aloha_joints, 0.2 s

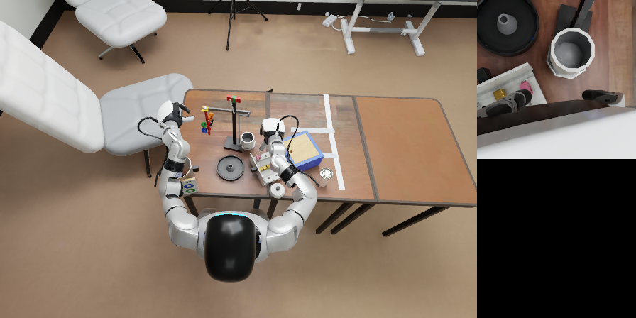R joints -45 -39 54 10 -22 40 26, 459 -103 106, 6 37 -93, 100 -1 7, 63, tips -20 96 174, -20 173 178, -20 111 95, -39 113 88, -57 125 83. L joints -44 32 -14 12 30 62 -33, 495 195 227, 47 -61 -64, 81 58 5, 20, tips 5 119 168, 5 150 171, 13 112 98, 34 115 95, 53 125 92. Camera -173 -20 1067, 49 1 -87, 4 -100 0
[-0.772, 0.561, -0.250, 0.207, 0.517, 1.080, -0.568, 0.19, 0.005, 0.119, 0.168, 0.005, 0.150, 0.171, 0.013, 0.112, 0.098, 0.034, 0.115, 0.095, 0.053, 0.125, 0.092, -0.789, -0.676, 0.945, 0.177, -0.381, 0.697, 0.459, 0.60, -0.020, 0.096, 0.174, -0.020, 0.173, 0.178, -0.020, 0.111, 0.095, -0.039, 0.113, 0.088, -0.057, 0.125, 0.083]

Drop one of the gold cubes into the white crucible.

[-0.772, 0.561, -0.250, 0.207, 0.517, 1.080, -0.568, 0.25, 0.005, 0.120, 0.168, 0.005, 0.150, 0.170, 0.013, 0.112, 0.098, 0.034, 0.115, 0.095, 0.053, 0.125, 0.092, -0.676, -0.837, 0.914, -0.022, -0.400, 0.597, 0.372, 0.44, -0.020, 0.102, 0.173, -0.021, 0.166, 0.177, -0.020, 0.111, 0.095, -0.039, 0.113, 0.088, -0.057, 0.125, 0.083]
